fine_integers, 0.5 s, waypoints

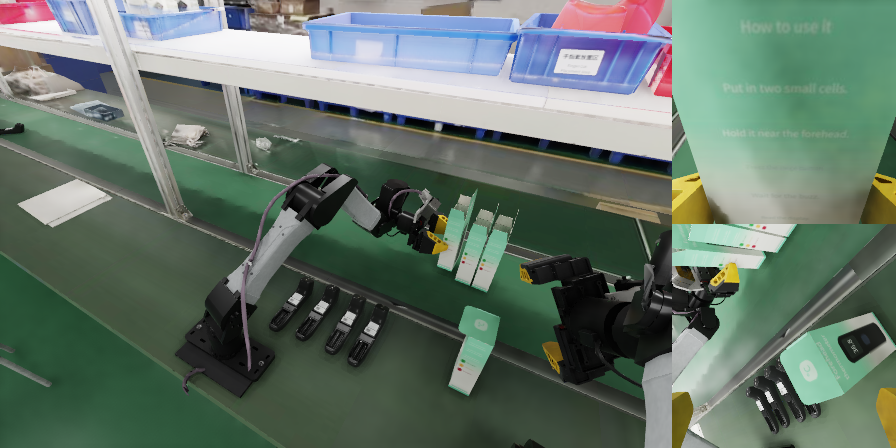R 166 -221 257, 59 41 -69, -45 -54 -71, 93. L 475 -44 94, -7 -100 -5, -100 7 0, 66. Camera -233 -110 636, 69 39 -61, 49 -87 0
16642,-22064,25664,-22309,9150,-5626,9316,47511,-4432,9444,11922,-12741,11358,6555

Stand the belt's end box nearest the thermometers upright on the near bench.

16644,-22065,25664,-22323,9162,-5641,9390,41011,-4206,10835,14178,-11053,13517,6330
